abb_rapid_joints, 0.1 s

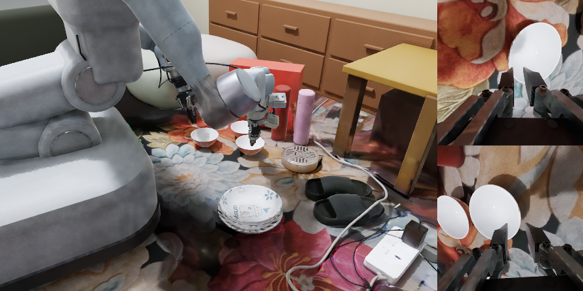R joints -36 61 -28 81 124 -17 51, 450 -50 90, 19 33 -92, -46 -80 -38, 25. L joints 47 -33 28 -96 -121 26 -35, 332 194 91, 13 -35 -93, 31 -87 37, 14. Camera -196 -949 758, 42 74 -53, 87 -49 0
T_ROB_R: MoveAbsJ [-35.8,60.8,-27.7,81.0,124.0,-16.7,51.2], vmax, fine, tool0;
T_ROB_R: g_MoveTo 25.1;
T_ROB_L: MoveAbsJ [46.6,-33.5,28.3,-96.2,-121.4,26.2,-34.9], vmax, fine, tool0;
T_ROB_L: g_MoveTo 13.9;

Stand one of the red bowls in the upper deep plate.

T_ROB_R: MoveAbsJ [-35.8,60.9,-27.8,81.1,124.0,-16.6,51.2], vmax, fine, tool0;
T_ROB_R: g_MoveTo 25.6;
T_ROB_L: MoveAbsJ [46.6,-33.4,28.4,-96.0,-121.5,26.2,-35.2], vmax, fine, tool0;
T_ROB_L: g_MoveTo 14.0;
